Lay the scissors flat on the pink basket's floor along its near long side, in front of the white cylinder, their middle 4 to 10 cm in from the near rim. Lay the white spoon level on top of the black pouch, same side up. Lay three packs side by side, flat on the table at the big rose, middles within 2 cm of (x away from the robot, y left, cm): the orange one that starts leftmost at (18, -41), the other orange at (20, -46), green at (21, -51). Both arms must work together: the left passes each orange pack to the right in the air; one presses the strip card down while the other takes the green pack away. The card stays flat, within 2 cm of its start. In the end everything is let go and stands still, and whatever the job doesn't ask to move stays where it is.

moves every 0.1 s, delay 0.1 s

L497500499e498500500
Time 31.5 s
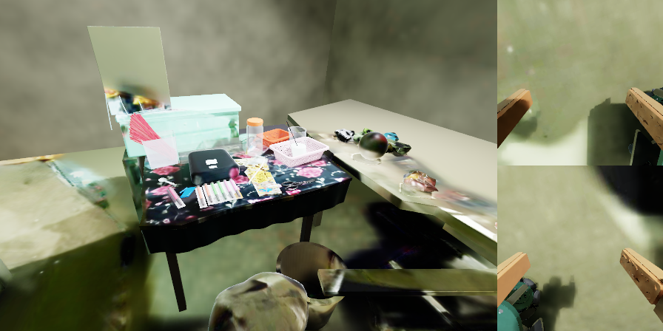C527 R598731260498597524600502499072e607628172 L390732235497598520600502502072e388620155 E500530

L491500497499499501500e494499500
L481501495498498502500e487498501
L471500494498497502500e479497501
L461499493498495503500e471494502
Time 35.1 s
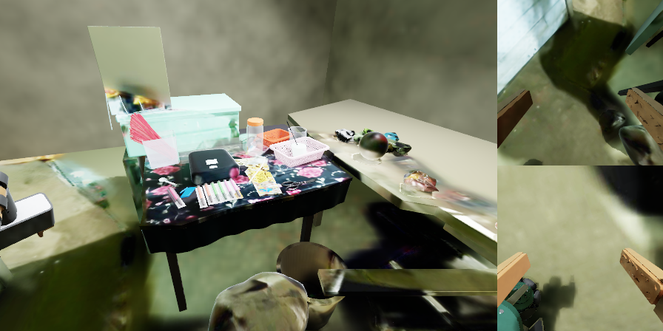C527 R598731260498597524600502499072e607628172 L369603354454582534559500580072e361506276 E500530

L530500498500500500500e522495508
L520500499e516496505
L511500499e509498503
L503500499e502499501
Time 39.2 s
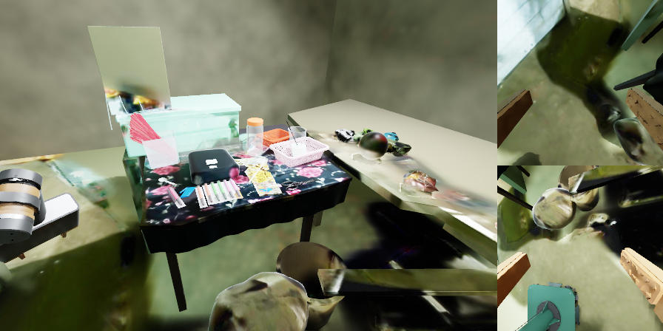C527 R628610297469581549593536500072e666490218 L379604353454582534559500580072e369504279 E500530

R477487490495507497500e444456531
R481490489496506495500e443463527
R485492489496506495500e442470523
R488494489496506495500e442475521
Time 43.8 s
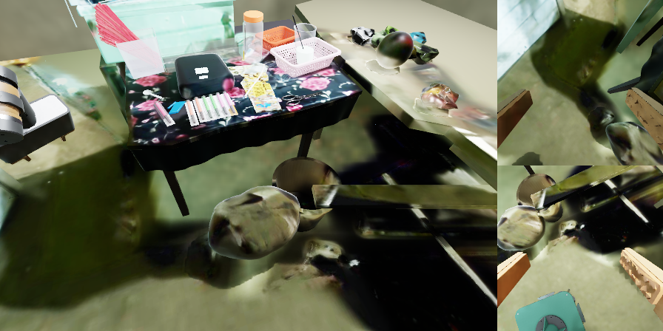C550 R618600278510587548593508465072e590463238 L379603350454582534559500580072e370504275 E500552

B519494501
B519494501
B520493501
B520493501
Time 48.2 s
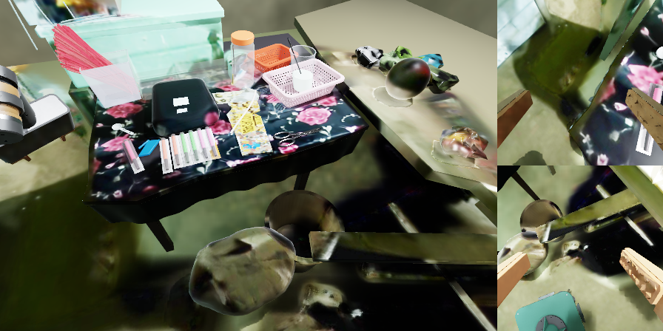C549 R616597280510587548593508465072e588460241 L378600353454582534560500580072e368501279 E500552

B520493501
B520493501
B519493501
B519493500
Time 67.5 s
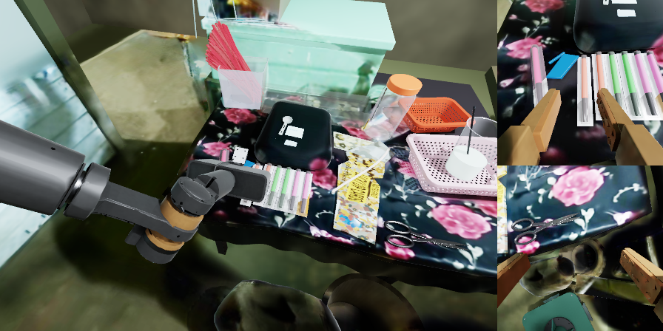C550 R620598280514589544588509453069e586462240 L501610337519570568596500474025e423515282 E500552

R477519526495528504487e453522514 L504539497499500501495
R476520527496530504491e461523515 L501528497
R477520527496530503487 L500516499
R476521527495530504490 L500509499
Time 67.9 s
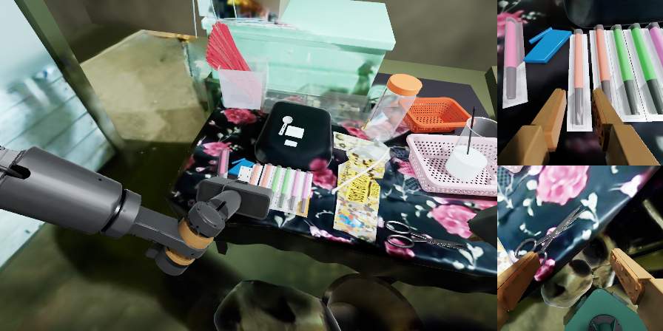C550 R610607291526593526552509415050e570471248 L502624336518571568596500473019e427525284 E500552

R476521527495531505487 L500504500
R476520526496531505490
R477520526496531504487
R477521527496531504491
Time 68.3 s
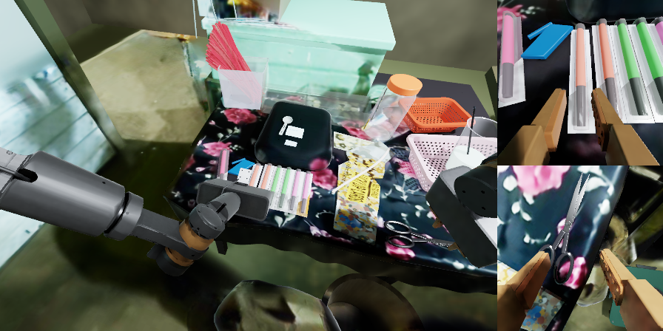C550 R601614301528596509512505401036e570478258 L502625336518571568596500473019e427527284 E500552

R481521522496525504491
R485521517497519504494e519523528
R492521508499510502500
R498520502
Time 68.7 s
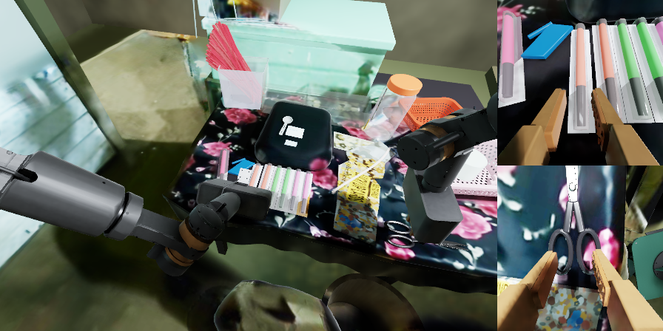C550 R594622309524597495478501402026e576488270 L502625336518571568596500473018e427527284 E500552

R500513500e510508509
R500508499e515504508
R499504499
hold
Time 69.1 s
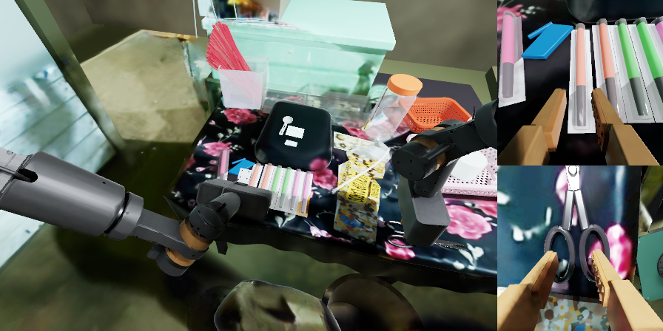C550 R594627309524597495477501403026e579491274 L502625336518571568596500473018e427527284 E500552

hold
hold
R500505500 L501506499
R500510500499498500500 L502512499
R500511500 L501513499
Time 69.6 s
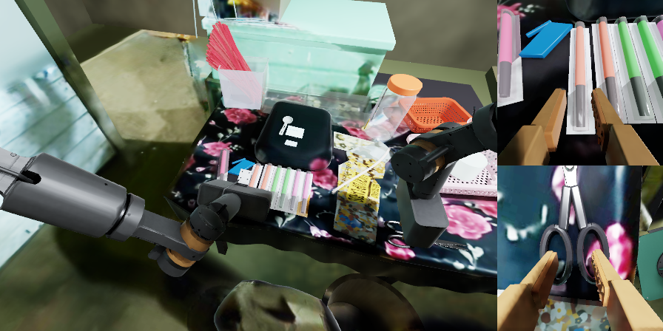C550 R594629309524597494478500402026e580493275 L503627336519571568596500473018e427528284 E500552

R500510500e512506508 L500511499
R500508500e515504507 L500508499
R499507499 L500507499
R500504499 L500504500
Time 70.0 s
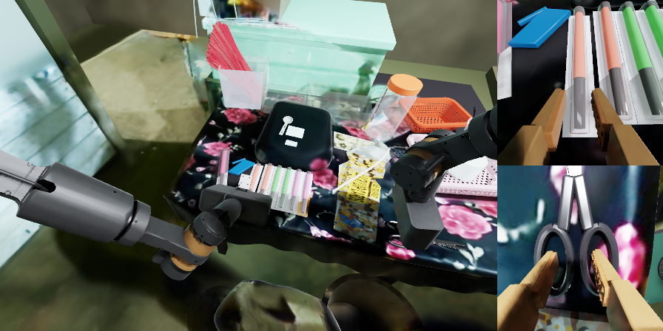C550 R594632309524597494479500402026e583495277 L503630336518571568596500474018e428531285 E500552

R500503499 L500503500
R500502500500500500482e506500502 L500501500500501500489
R500501500500500500483e507500502 L500501500500501500489
R500500500500500500489 L500500500500500500495 B500500500
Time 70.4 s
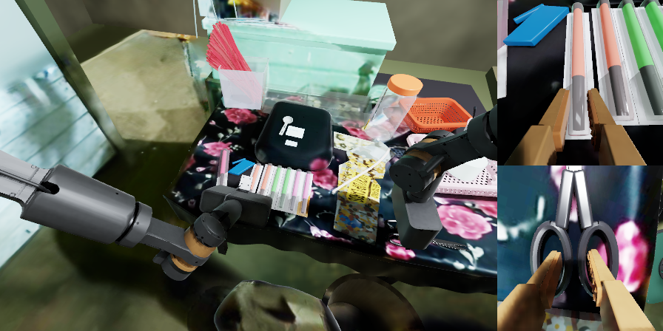C550 R594632310524597496479501402020e583495278 L503631336519571568596500473012e428532285 E500552

R500500500500500500489
R499503497500501500489
R500501499 L500501500500500500504
hold
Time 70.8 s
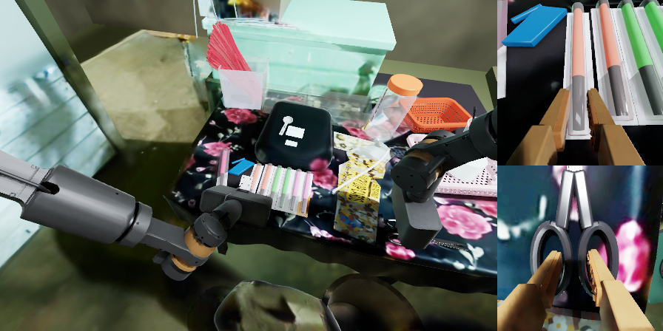C550 R594632310524597496479501402020e584494277 L503631336519571568596500473012e428531285 E500552

hold
R500488500 L498491495
R500476500 L496482490
R515466506500499500490 L498465491
R531461510500498500490 L499453492
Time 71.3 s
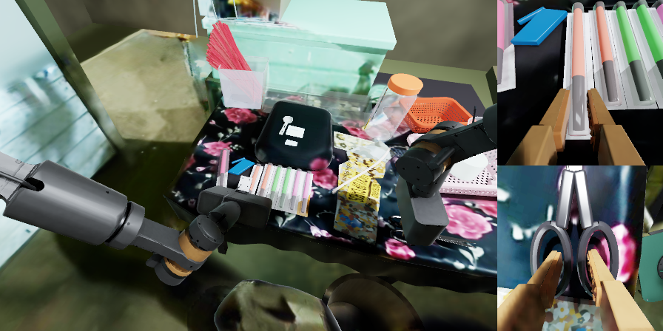C550 R596624310524597495480500402020e589490275 L502624332519572567596500473012e428526284 E500552

R549468515500497501490 L521461488501504500500
R560477519500496501490 L543475484501507500500
R557484521500497501490 L558488479500508500500
R550488524501498500490 L564495478500508500500
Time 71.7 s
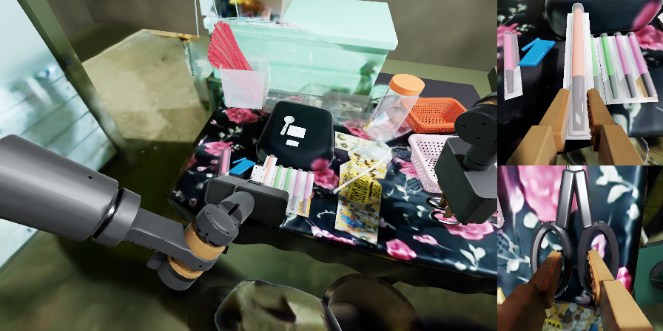C550 R619613317524597496486499401019e605485273 L516612327524571566594500466012e435518279 E500552

R532494532 L567499476500509500500
R517499538 L567499476500509500500
R507502543 L560499478500508500500
R504503545 L553499480500507500500
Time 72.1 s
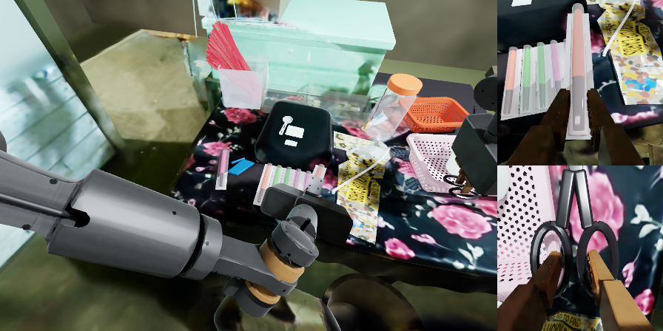C550 R627611331524597497486500401019e613490276 L540611319531571563590501456012e450521272 E500552

R502503535 L538500486500505499500
R502503525 L526500490500504499500
R501502513 L512500495
R500501504 L503500498
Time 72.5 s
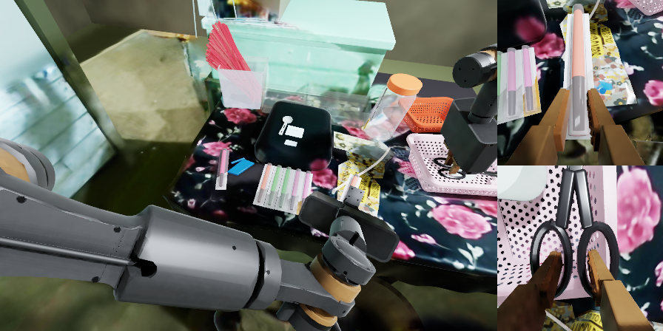C550 R629612344524597497486500401019e613500282 L555611314536571561586500449012e459525267 E500552

hold
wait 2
R502508502
R503516504
R504522504
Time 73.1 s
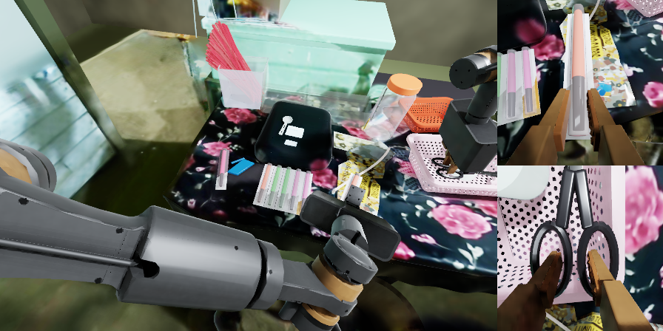C550 R629615345524597497486500401019e613503283 L555610314536571561586500449012e460526266 E500552

R506524505
R506524505
R505524505
R505520505499499501490
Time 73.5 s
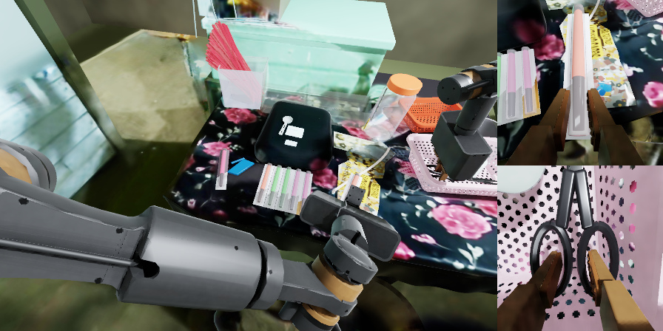C550 R631624347524597497486500401019e613510286 L555610314536571561586500449012e460526266 E500552

R504515505499498501490
R504511505500497500490
R504509505500496500490
R502505503500498500514
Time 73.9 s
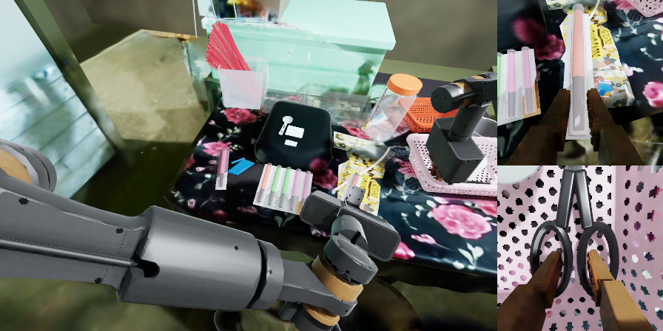C550 R633630349524597497491499400019e614516288 L555610314536571561586500449012e460526266 E500552

R501501501500500500507
hold
hold
hold
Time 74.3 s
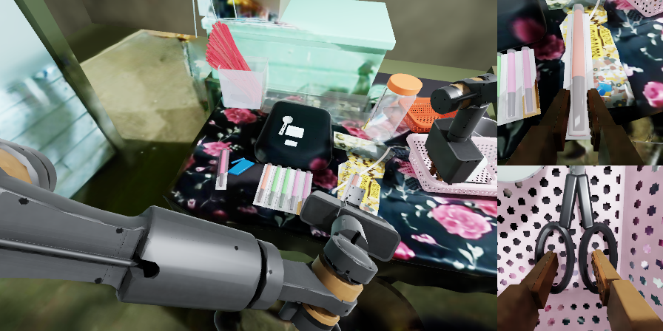C550 R633631350524597497491499400026e614517288 L555610314536571561586500449012e460526266 E500552

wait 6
R498492499
R496483499
R491473495
R486467489
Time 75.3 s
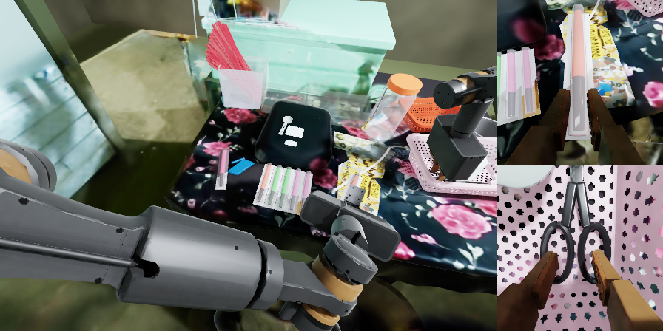C550 R632626349524597497491499400026e614513287 L555610314536571561586500449012e460526266 E500552

R484463482
R484463477
R483468461
R482472445
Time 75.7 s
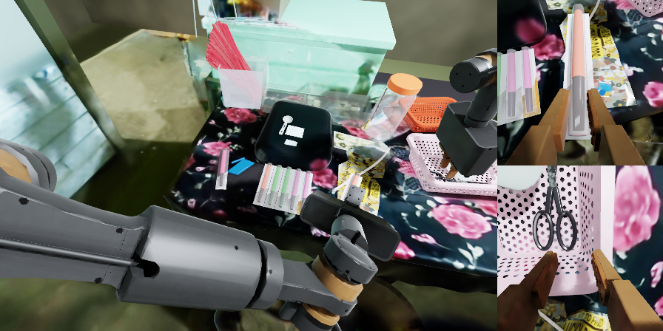C550 R624610337523597498491500400026e611495278 L555610314536571561586500449012e460526266 E500552

R473477455501491499500
R463482471501482498500
R450487492501472497500e462479484
R441491507502466497500e458489490
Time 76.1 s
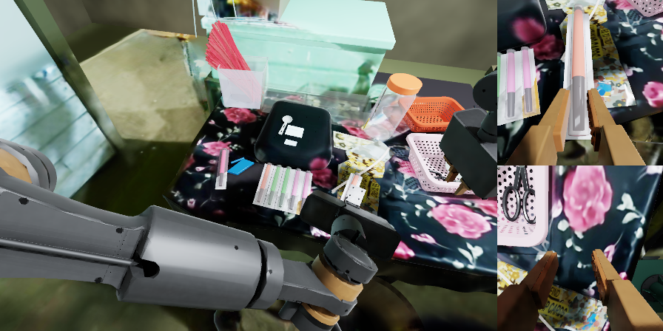C550 R610603324526597504515501401026e603480268 L555610314536571561586500449012e460526266 E500552

R437493512502464497500
R437494512501463497500
R437494512502464497500
R437494511502464497500
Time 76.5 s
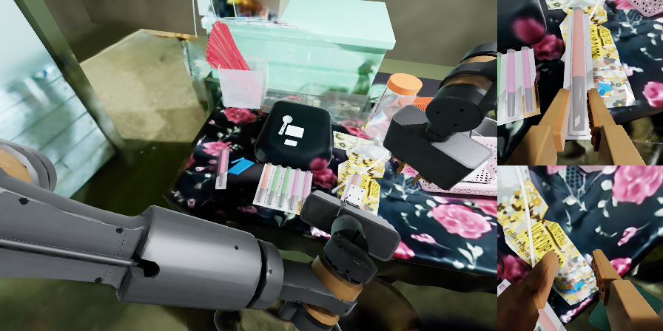C550 R583600330523595521565502424026e590477265 L555610314536571561586500449012e460526266 E500552

R447499507501470497500
R457504503501477498500
R474511496501488499500e479504498
R489517491e478505498
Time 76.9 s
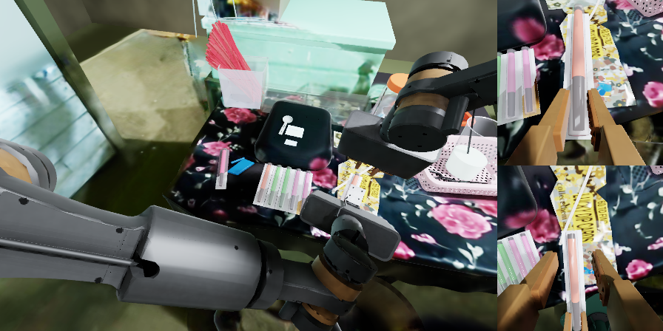C550 R566600332517594530586501449026e582478264 L555610314536571561586500449012e460526266 E500552

R497513494
R499507498
R500503500
hold
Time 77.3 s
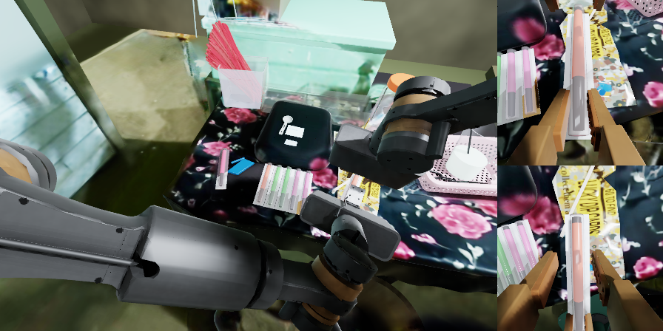C550 R564604329517594530587501451026e577479264 L555610314536571561586500449012e460526266 E500552

hold
hold
R499507499499501500500
R499514498499502500500
R500514498
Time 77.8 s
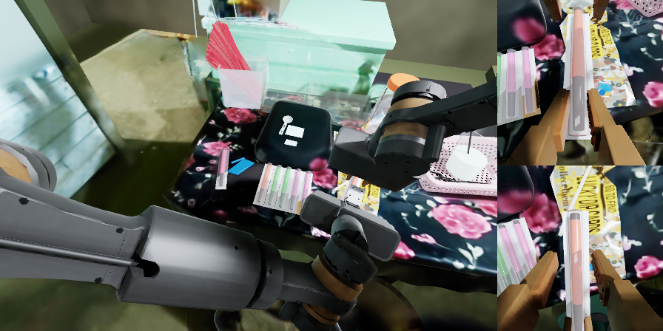C550 R564608329517594529586500449026e577481265 L555610314536571561586500449012e460526266 E500552

R500511499
R500508500
R500506500
R500504500
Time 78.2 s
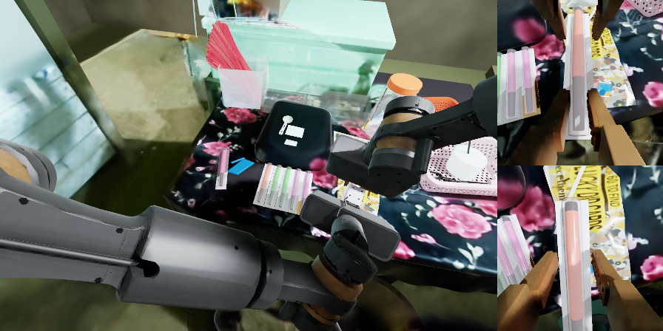C550 R564611328517594529586500449026e575483266 L555610314536571561586500449012e460526266 E500552

R500502500
R500501500500500500481
R500500500500500500481
R500500500500500500489
